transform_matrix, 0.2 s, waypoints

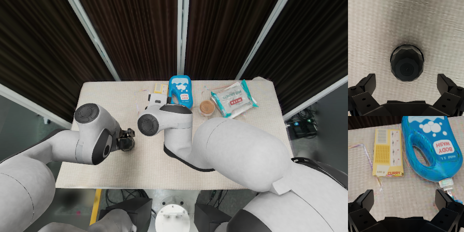R 534 99 138, 53 -2 -85, -4 -100 0, 85. L 370 275 129, 1 -1 -100, -30 95 -1, 85. Camera 205 12 908, 37 4 -93, 10 -99 0
right matrix: 0.846 -0.042 0.531 0.534 -0.035 -0.999 -0.023 0.099 0.531 0.001 -0.847 0.138; gripper: 0.085
left matrix: -0.953 -0.302 0.012 0.370 -0.302 0.953 -0.007 0.275 -0.009 -0.011 -1.000 0.129; gripper: 0.085

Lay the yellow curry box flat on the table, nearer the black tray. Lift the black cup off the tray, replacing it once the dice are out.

right matrix: 0.842 0.005 0.540 0.570 0.004 -1.000 0.002 0.130 0.540 0.001 -0.842 0.094
left matrix: -0.960 -0.281 0.001 0.373 -0.281 0.960 -0.001 0.276 -0.001 -0.001 -1.000 0.124
